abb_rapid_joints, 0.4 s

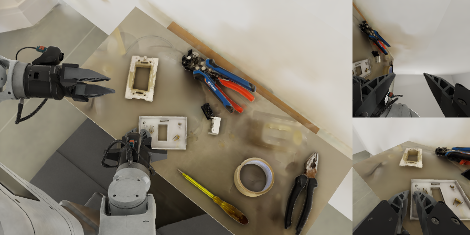R joints -102 -83 50 -65 1 0 -5, 263 49 15, 60 47 -65, 61 -79 0, 15. L joints 118 -63 -84 -82 -78 38 -52, 273 122 234, 59 -81 0, 0 0 100, 67. Camera 133 -180 1105, 20 16 -97, 63 -78 0
T_ROB_R: MoveAbsJ [-102.3,-82.9,49.9,-65.3,0.5,-0.4,-5.3], vmax, fine, tool0;
T_ROB_R: g_MoveTo 14.8;
T_ROB_L: MoveAbsJ [117.9,-62.5,-84.0,-82.1,-77.6,37.9,-51.8], vmax, fine, tool0;
T_ROB_L: g_MoveTo 67.0;

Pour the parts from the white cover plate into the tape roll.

T_ROB_R: MoveAbsJ [-102.2,-83.0,49.9,-65.3,0.5,-0.4,-5.3], vmax, fine, tool0;
T_ROB_R: g_MoveTo 0.0;
T_ROB_L: g_MoveTo 67.5;
